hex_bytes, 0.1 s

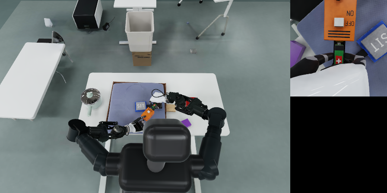R 49 1066 538, -7 96 -26, -79 11 60, 16, tips 9 157 162, 7 191 171, -6 152 121, -27 157 118, -48 161 114. L -14 1080 462, 64 -21 73, 14 98 16, 41, tips 37 121 189, 41 177 195, 43 128 145, 61 132 143, 79 133 137. Camera 1241, -1 86 50, 100 1 0

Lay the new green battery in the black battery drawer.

7FF80280E7CB8057EFFFF800800800800800800800800800800800800800800800800800800800800800FFF800800800800800800800800800800800800800800800
